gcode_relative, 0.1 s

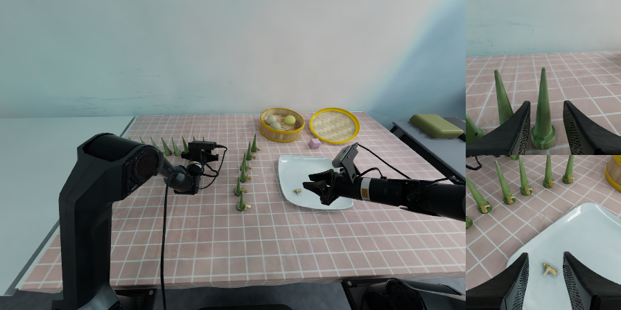R 281 -205 101, 59 54 -60, 67 -74 -1, 34. L 500 151 58, 98 -13 -16, -14 -99 -1, 32. Camera 10 49 515, 69 -3 -72, -4 -100 0

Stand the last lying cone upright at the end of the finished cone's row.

T1 G91 G1 X0.0 Y0.0 Z0.0 A0.0 B0.0 C0.0 S46.9
T2 G91 G1 X-11.1 Y1.3 Z8.4 A1.0 B1.3 C1.5 S46.9
